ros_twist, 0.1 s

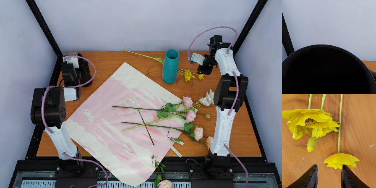R 524 -317 99, 26 18 -95, 91 -38 18, 27. L 528 363 181, 98 11 -13, 12 -99 0, 79. Camera -173 -5 959, 53 2 -85, 2 -100 -2

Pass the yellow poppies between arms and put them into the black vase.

right_twist: {linear: {x: 0.040, y: 0.018, z: -0.089}, angular: {x: 0.00, y: 0.00, z: 0.00}}
right_gripper: {position: 0.026}
left_twist: {linear: {x: 0.000, y: 0.000, z: 0.000}, angular: {x: 0.00, y: 0.00, z: 0.00}}
left_gripper: {position: 0.068}
